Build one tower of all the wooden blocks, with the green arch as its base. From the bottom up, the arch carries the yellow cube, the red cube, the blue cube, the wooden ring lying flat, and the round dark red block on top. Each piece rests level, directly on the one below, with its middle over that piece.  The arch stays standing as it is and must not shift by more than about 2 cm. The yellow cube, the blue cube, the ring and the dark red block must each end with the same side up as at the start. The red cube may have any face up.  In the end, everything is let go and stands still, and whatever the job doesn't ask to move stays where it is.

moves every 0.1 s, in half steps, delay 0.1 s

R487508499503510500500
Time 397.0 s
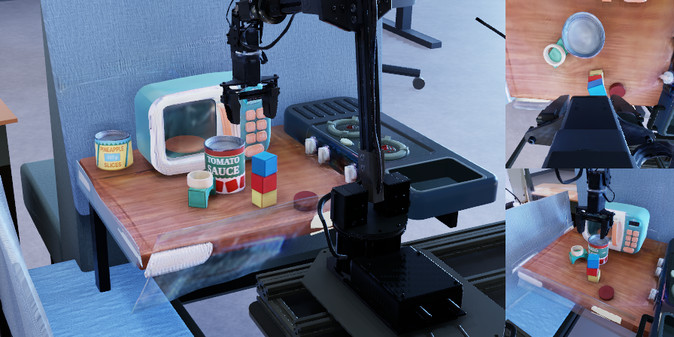C524 R501621580504599490412499452056

R482524499503518500500
R467536499503520500500
R456544497503520500500
R448558496502516499500
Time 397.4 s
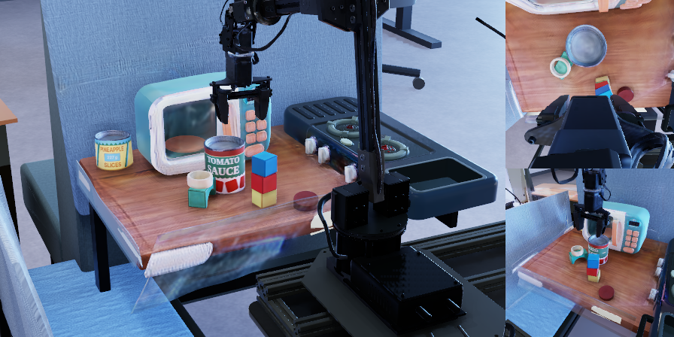C524 R496622581499600496406498466056

R448562493499514498500
R464554494498510497500
R472550496499510496500
R476544498499512496500
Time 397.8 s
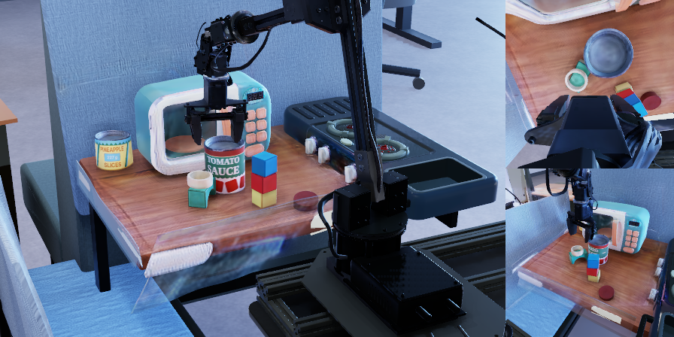C524 R486631580498600498403498477056

R480542497499508496500
R489532498
R494530499499506496500
R496532501502510496500
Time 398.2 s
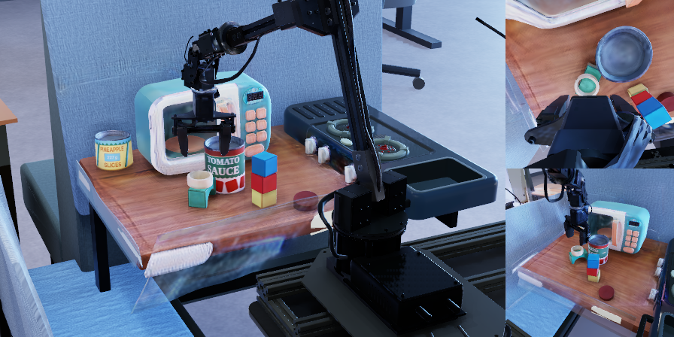C524 R482635579497600499401497485056

R500530500501508494500
R502530499499506496500
R502528499499504496500
R506530498
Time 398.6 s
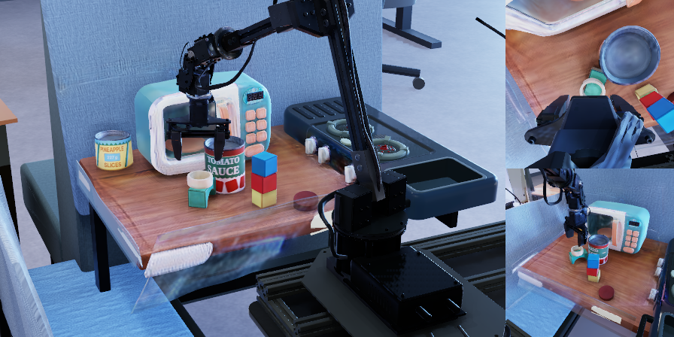C524 R479637580496600501400496492056

R509530499498498494500
R510528500498498494500
R510522500498498494500
R512518499496500495500
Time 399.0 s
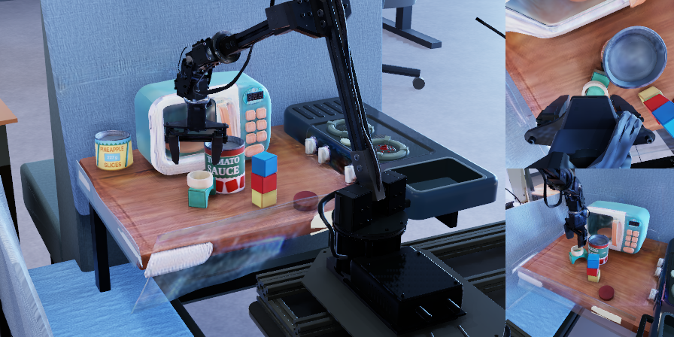C524 R479639580496600502400496492056

R510518497496498495500
R510518497498498494500
R509514499
R506508498
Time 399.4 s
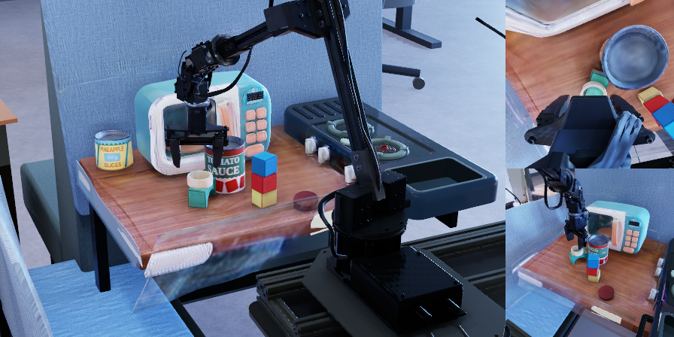C524 R479641580497600502400497492056

R504504499
hold
hold
hold
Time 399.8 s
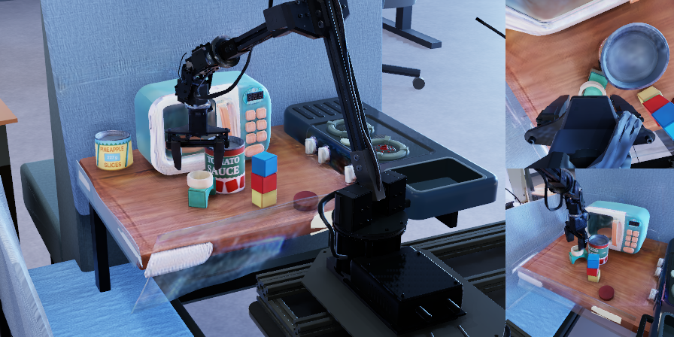C524 R480641580498600501400498491056

R505510504
R510518503
R511516502
R506516501
R504514502
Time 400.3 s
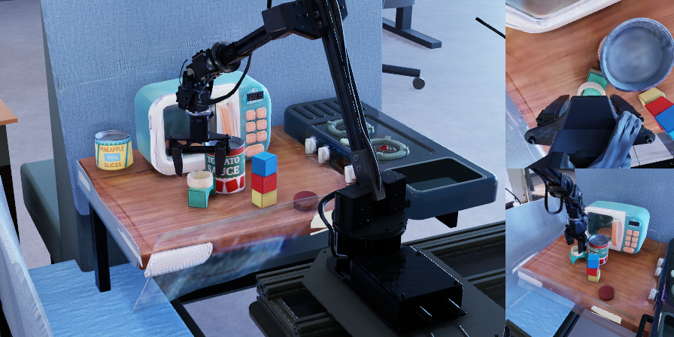C524 R480644580498600501400498491056

R504516502
R504514502
R504512499
R504510502
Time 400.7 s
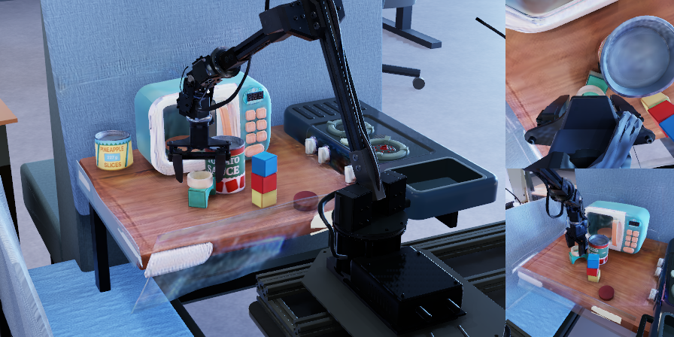C524 R480647580498600501400498491056

R502506503
R501504502500500500474
R503502500500500500474
R503500500500500500486
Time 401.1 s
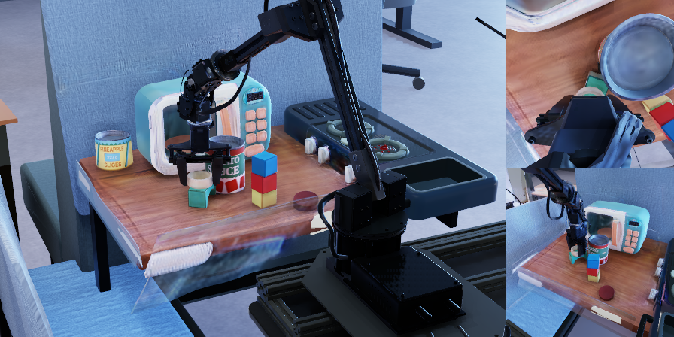C524 R480648580498600501400498491043

R503500500500500500490
R501500502500500500490
R501498502500500500490
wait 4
R501484502
R500470500
R493460483
R485454466
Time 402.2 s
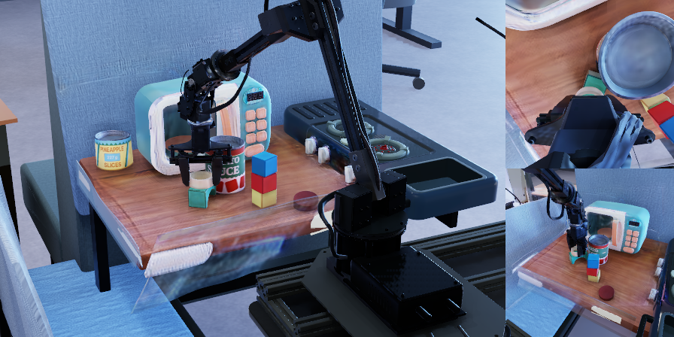C524 R481648579500600499400500491041

R471462447
R465478434
R467486440502494503490
R467502447504496505490
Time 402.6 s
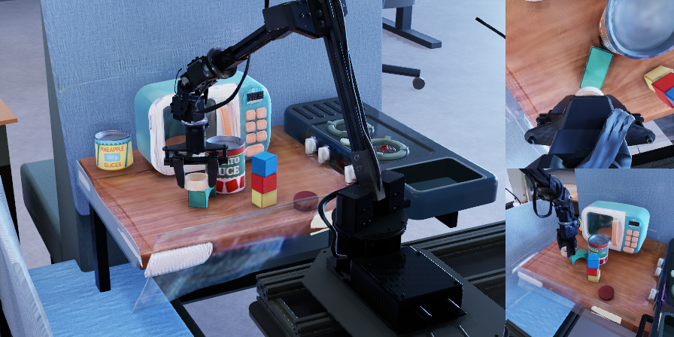C524 R479645570502600497400501493041

R469514454505498506490
R478514459
R483516473
R487520485
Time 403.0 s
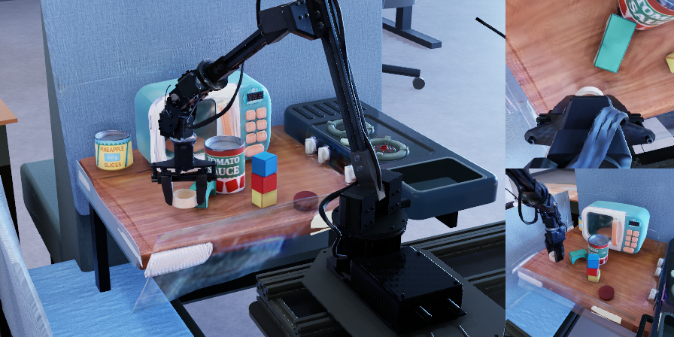C524 R475649562499600499400499492041

R489520485
R491520487
R495520489
R495516494
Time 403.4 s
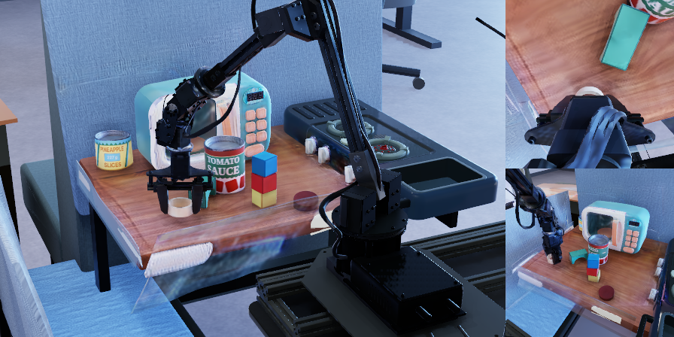C524 R474652561497600501400498492041

R496518495
R496516495
R495512494
R495510494
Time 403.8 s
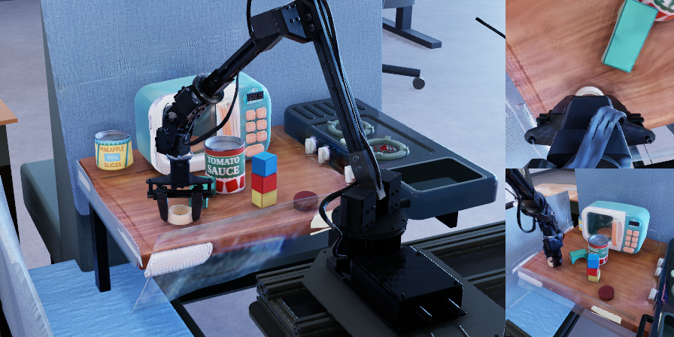C524 R473655561498600500400498492041

R496510495
R496508495
R495504494
R496504495499500498516
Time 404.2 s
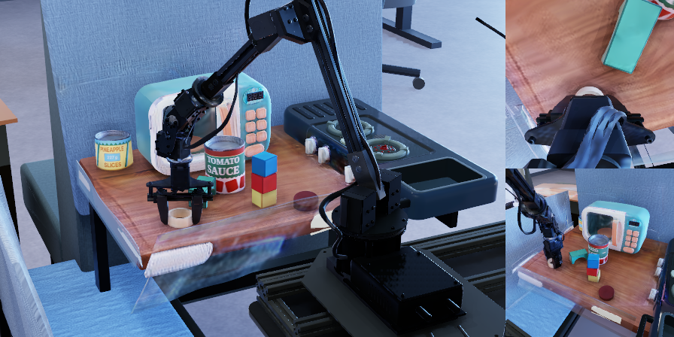C524 R473656561498600501400498492041

R496502495500500500516
R496502495500500500511
R494500495
R495500496
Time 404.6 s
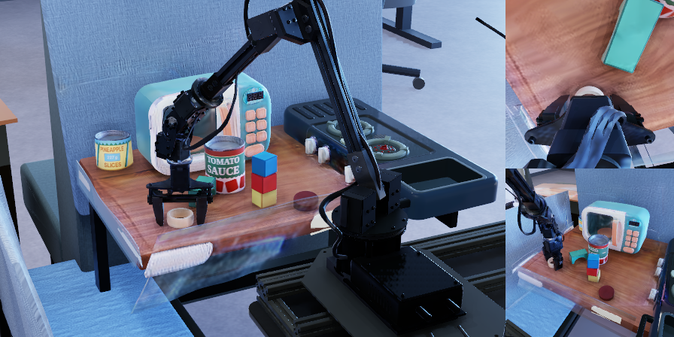C524 R473656560498600500400498492055

hold
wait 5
R500484500
R500466500
R505442504501486502500
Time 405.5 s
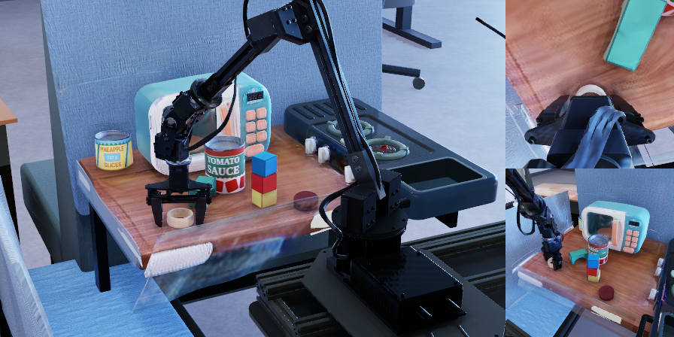C524 R474656560499600499400499492055

R509424509501472502500
R526404523504466505493
R543400535505466506493
R552416541506474508495
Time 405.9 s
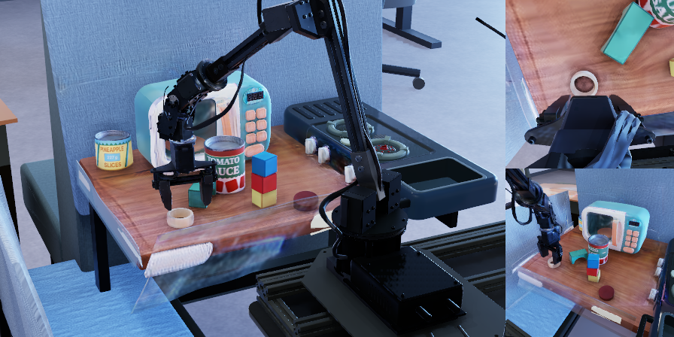C524 R477645559502600497405501469051

R558436542505480506500
R554448537504484505500
R560458535502484503500
R566462536502480503500
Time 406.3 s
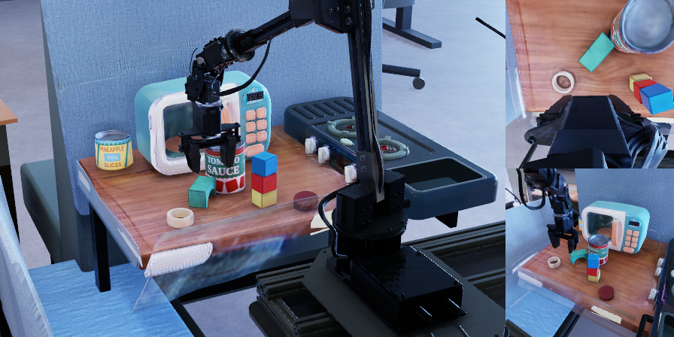C524 R487635567500600499412499452049

R562468531502484503500
R556476529502484503500
R549482524502482503500
R544484520501486502500
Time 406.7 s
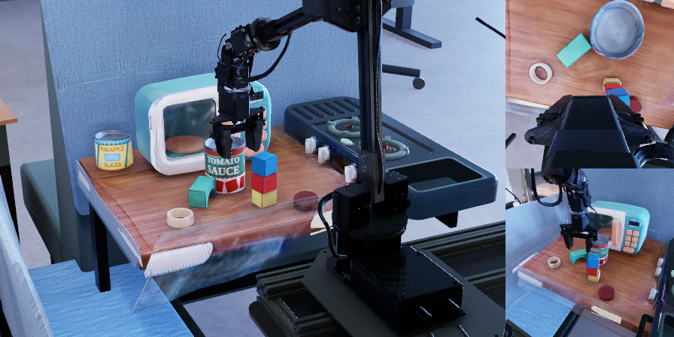C524 R497632573500600500422500438049

R531484512501492502500
R525488511502490503500
R521492509502486503500
R520492508502488503500
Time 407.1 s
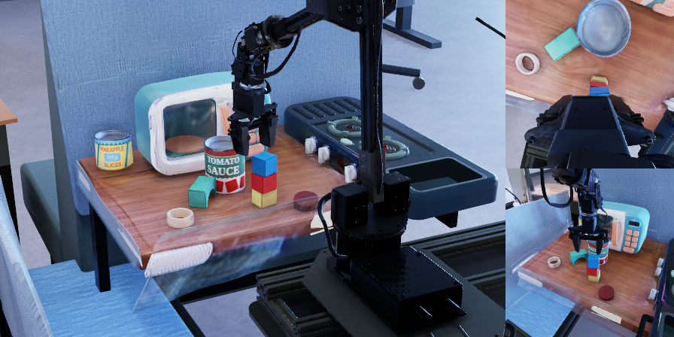C524 R503632576500600500429500430049

R520492508502490503500
R516492505502492503500
R511496505
R507502503
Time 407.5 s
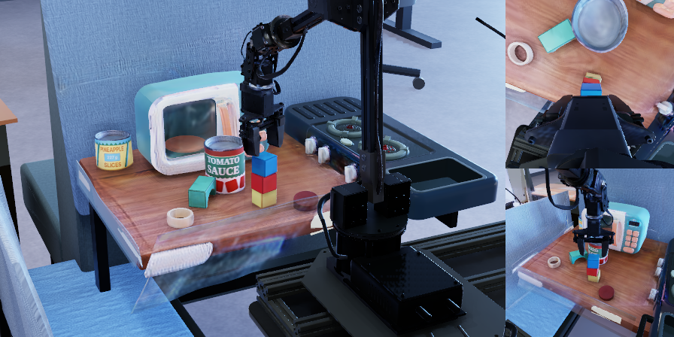C524 R506632577500600499435500424049

R506502501
hold
R501494502
R501494502
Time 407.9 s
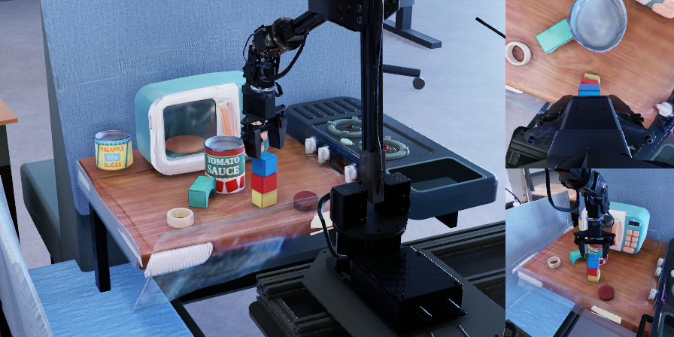C524 R506633577500600500435500424049

R503494500
R503496500
R501496502
hold
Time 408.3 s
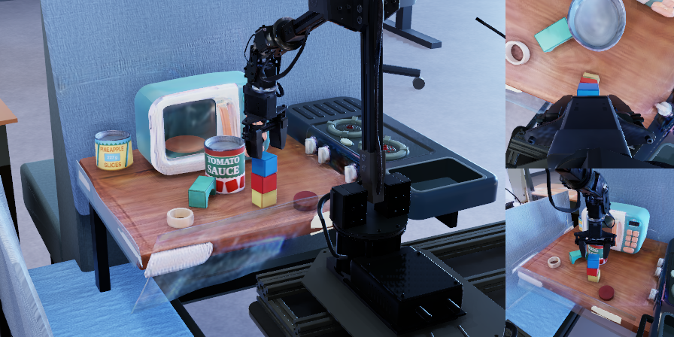C524 R507633578500600500435500424049

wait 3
R496506498
R493512497
R494520495
R496524495
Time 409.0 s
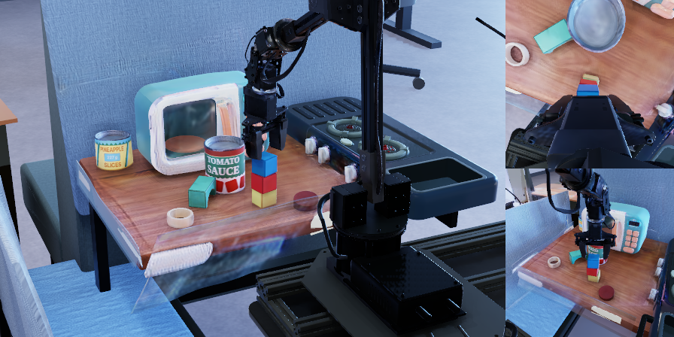C524 R507634578499600501435500424049

R498526494
R498522497
R496524495
R499526496
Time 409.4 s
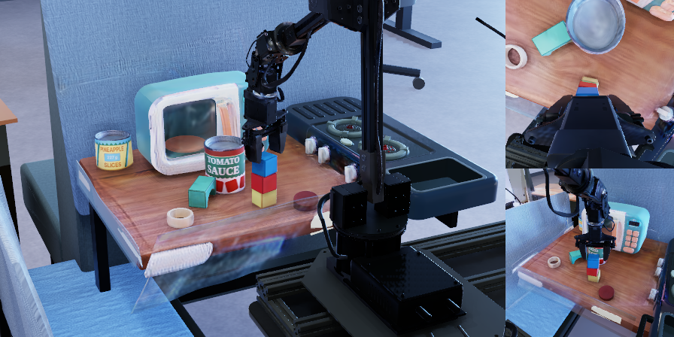C524 R506636578497600504435501424049

R501528494495500496500
R501524494495500496500
R501520494495500496500
R499516496495500496471
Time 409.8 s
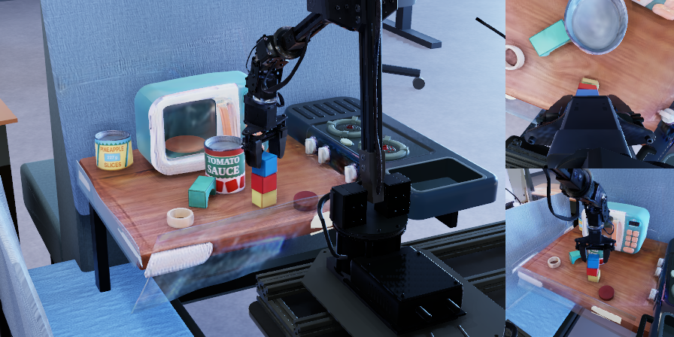C524 R506638578497600504435501424049

R499516496495500496471
R499516496496500498483
R499516496496500498490
R500512497496500498490
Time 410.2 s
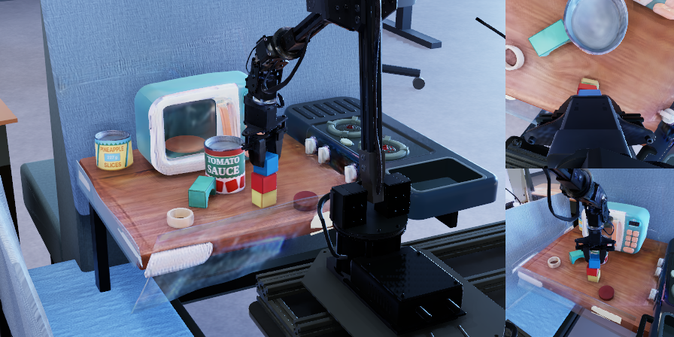C524 R506638578497600504434501424030

R499510496496500498490
R500510497
R499508498
R500508497
R500508497
R500508497
R499508498
R499508498
R500508497
R500496497
R500482497
R494464492499514498490
R489448488499528498490
R467462475503530500490
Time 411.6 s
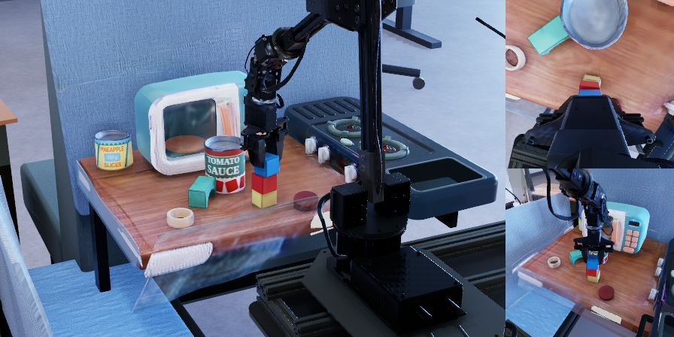C524 R506638576500600498428499431030

R449478463507530503490
R463482473508512504490
R468502474505512504490
R466522470505524504490
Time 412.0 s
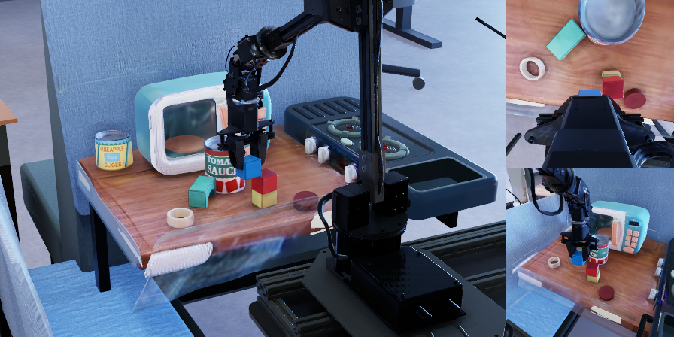C524 R499637570501600498415499447030

R474516477504516502490
R479522481503514500490
R485536486503522500490
R491536487500516500490
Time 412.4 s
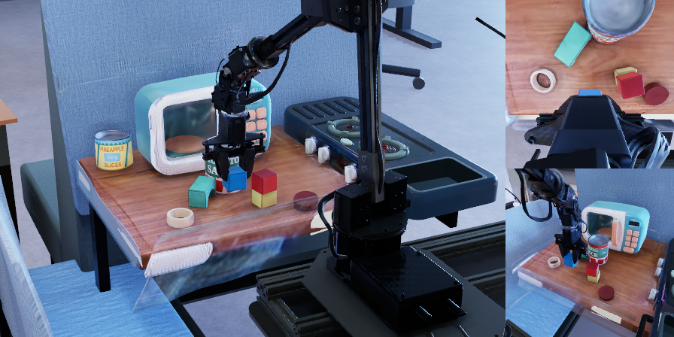C524 R494641566498600501407498463030

R494530492499514498490
R498526497502518499490
R500524497502516499490
R502516499500510500490
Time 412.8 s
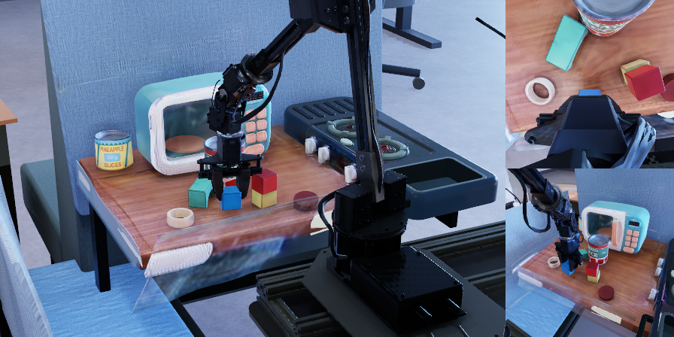C524 R493648565498600501403498477030

R500512500500510500490
R500510500500514500490
R500512500500516500490
R500510500500516500490
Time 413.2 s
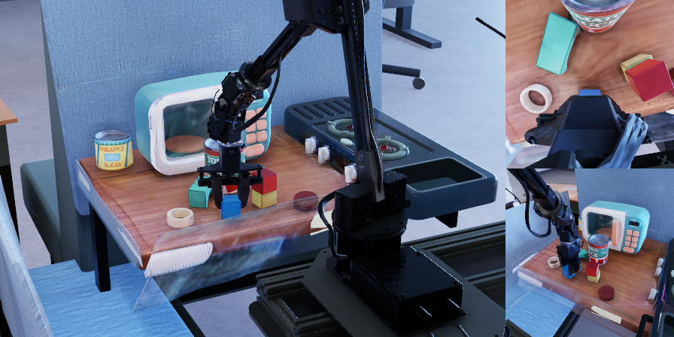C524 R493651565498600501401499486030

R500508503503508500490
R500506503
hold
hold
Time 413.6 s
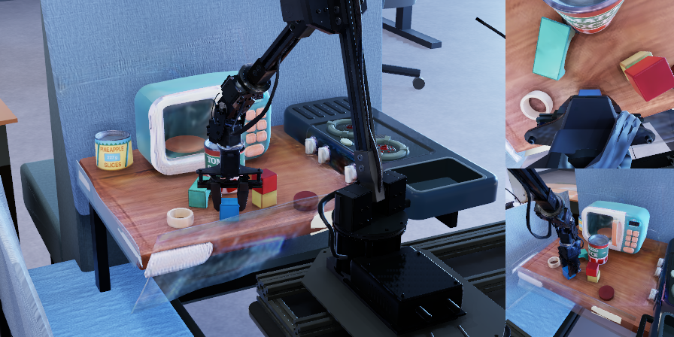C524 R492652565498600502400498493030

R503502500500498500519
R503502498499498498519
R502500499499500498513
R500496503
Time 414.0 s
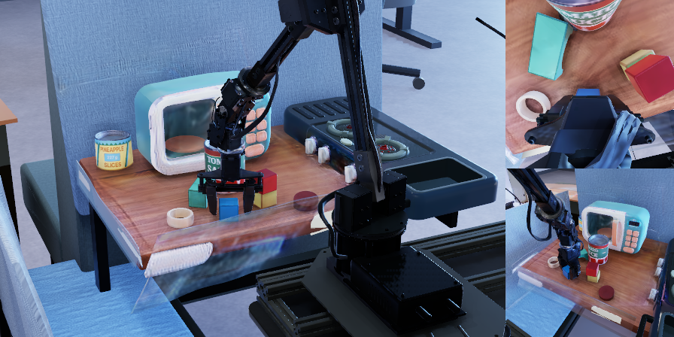C524 R493654565499600501400499493047

R498496501
R498496501
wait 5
R500480503
R501462502
R502438503501484502500
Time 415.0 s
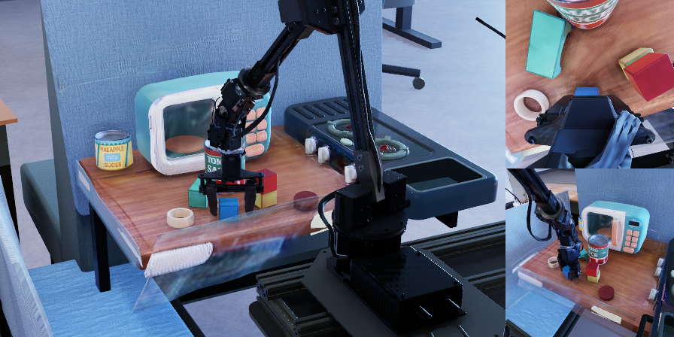C524 R494653564500600499400500493048

R501414509504468505500
R514402529505464506500
R532404544505466506500
R542442551507474507500
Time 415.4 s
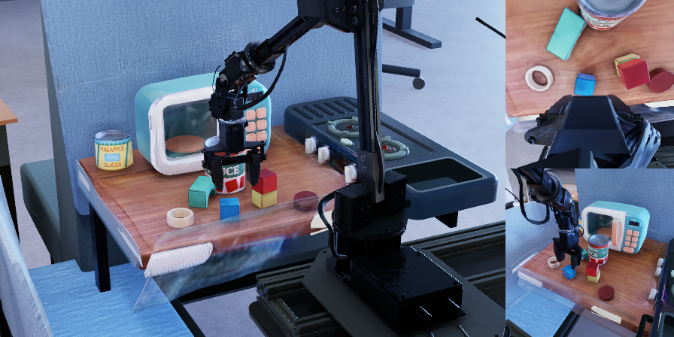C524 R496640565502600497406501466048

R540480548506482505500
R535496539502486503500
R523496525502492503500
R519504519501492502500
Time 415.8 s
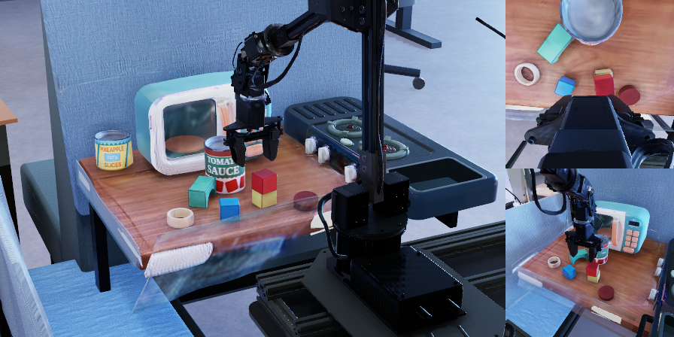C524 R503635572500600500413500451048

R515510517501486502500
R515512517501488502500
R511514512498490501500
R510514510498490501500
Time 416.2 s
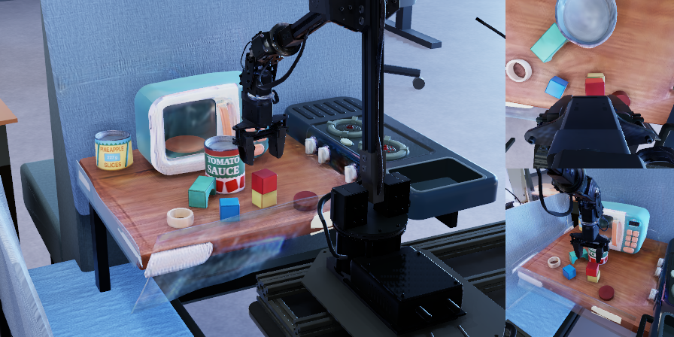C524 R505636575500600501418500442048

R506510508
R504512505
R502516503
R502518503
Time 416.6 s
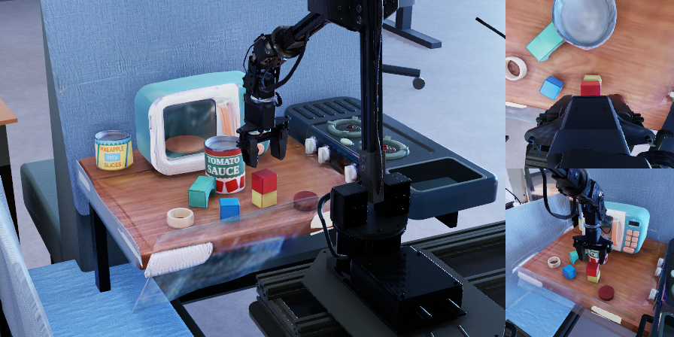C524 R506637576499600502421501439048

R502512503
R503506500
R503506500
R501506502
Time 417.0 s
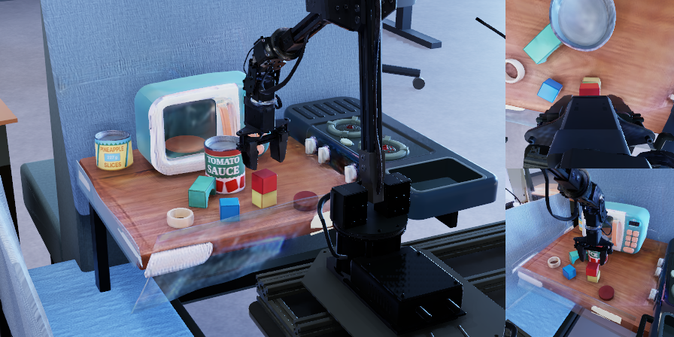C524 R506638577499600502421501439048

R501506502
R502504499
hold
hold
hold
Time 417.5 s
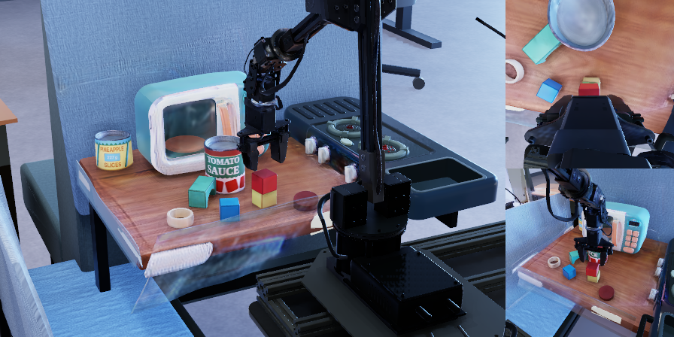C524 R506639577499600502421500439048

R498510497
R496518495
R497524492
R497526492
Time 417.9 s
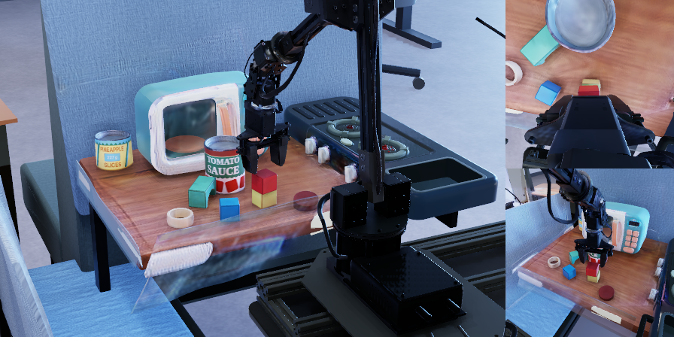C524 R506641577498600502420500439048

R498522494
R498518494
R499510496
R498510497
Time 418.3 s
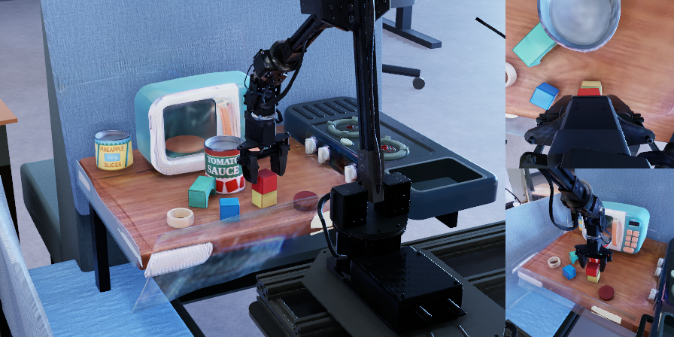C524 R506645577499600502420500439048

R499514498
R499516496
R499510496
R499506496
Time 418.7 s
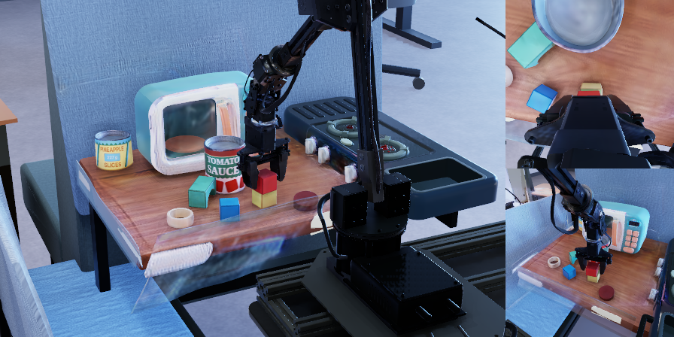C524 R506647577499600502420500439048

R499504498
R500504497500500500471
R499504496499500498471
R498502497499500498483
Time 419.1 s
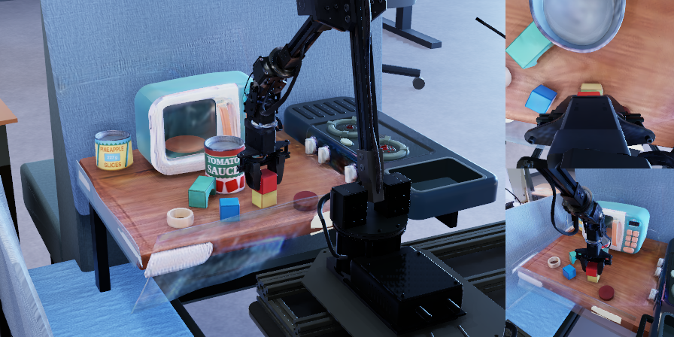C524 R506648577499600502420500439033

R499500496499500498489
R500500497500500500489
R499500498500500500489
hold
